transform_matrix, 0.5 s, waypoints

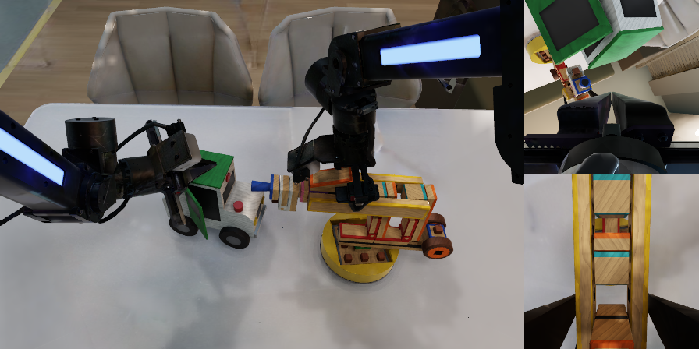R 383 -171 192, -6 -18 -98, -98 17 3, 67. L 430 65 227, 39 -86 -34, 88 23 42, 0. Camera 5 27 702, 64 -7 -76, -11 -99 0
right matrix: -0.165 -0.985 -0.058 0.383 -0.969 0.173 -0.178 -0.171 0.185 0.027 -0.982 0.192; gripper: 0.067
left matrix: 0.286 0.877 0.386 0.430 0.465 0.225 -0.856 0.065 -0.838 0.425 -0.343 0.227; gripper: 0.000

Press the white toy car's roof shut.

right matrix: -0.165 -0.986 -0.031 0.388 -0.953 0.167 -0.251 -0.183 0.253 -0.012 -0.967 0.194; gripper: 0.027
left matrix: 0.286 0.876 0.387 0.430 0.466 0.226 -0.856 0.065 -0.838 0.425 -0.343 0.227
